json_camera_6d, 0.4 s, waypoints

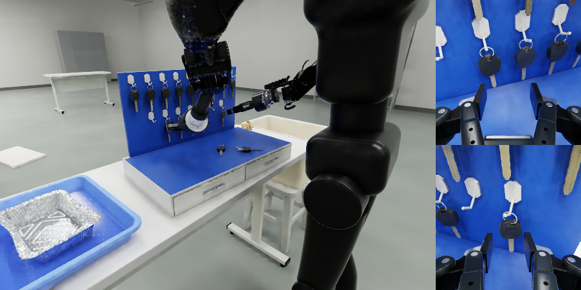R 59 -146 1023, -82 21 53, 48 -25 84, 37. L -131 -60 836, -43 8 90, 89 -13 43, 54. Camera 410, 0 -93 -36
{"right": {"position": [0.059, -0.146, 1.023], "rotation": [-0.304, -0.947, -0.107, 0.478, -0.248, 0.843], "gripper": 0.037}, "left": {"position": [-0.131, -0.060, 0.836], "rotation": [-0.149, -0.989, 0.012, 0.891, -0.129, 0.435], "gripper": 0.054}}

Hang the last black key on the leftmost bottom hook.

{"right": {"position": [0.069, -0.147, 1.018], "rotation": [-0.302, -0.948, -0.100, 0.484, -0.242, 0.841], "gripper": 0.036}, "left": {"position": [-0.111, -0.058, 0.842], "rotation": [-0.137, -0.981, 0.139, 0.927, -0.078, 0.366], "gripper": 0.056}}
